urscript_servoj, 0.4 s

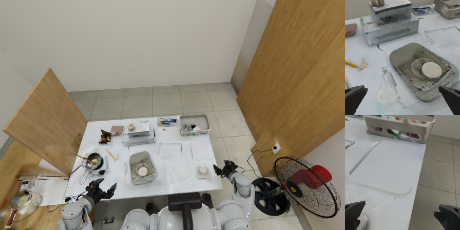R joints -117 -79 124 -134 -2 48 48, 361 -310 113, 80 20 -57, 25 -97 2, 79. L joints 139 -60 -166 -128 -28 45 -70, 258 406 235, 75 -32 -59, -39 -92 -1, 79. Camera -76 45 1201, 64 -4 -76, -8 -100 -1
servoj([-2.0505, -1.3840, 2.1700, -2.3427, -0.0390, 0.8405, 0.8311]) # right
rq_move(0) # right
servoj([2.4319, -1.0512, -2.9016, -2.2382, -0.4959, 0.7887, -1.2166]) # left
rq_move(0) # left

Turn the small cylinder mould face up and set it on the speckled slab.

servoj([2.3990, -1.0098, -2.7638, -2.2103, -0.5205, 0.6732, -1.1717]) # left
